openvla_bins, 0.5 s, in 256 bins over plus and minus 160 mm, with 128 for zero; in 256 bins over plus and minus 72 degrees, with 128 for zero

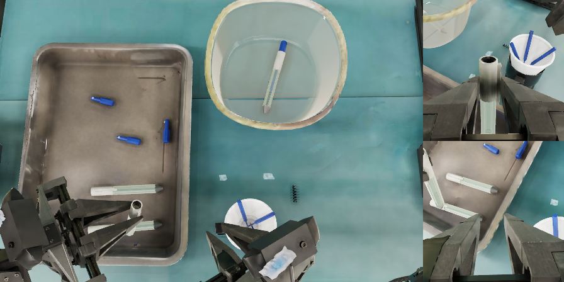R 10 124 611, -53 -44 73, 84 -40 37, 21. L -110 100 631, 85 -30 43, 45 83 -33, 16. Camera 812, 0 -26 -97

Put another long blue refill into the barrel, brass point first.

160 142 140 104 154 124 85 128 128 128 128 128 128 0
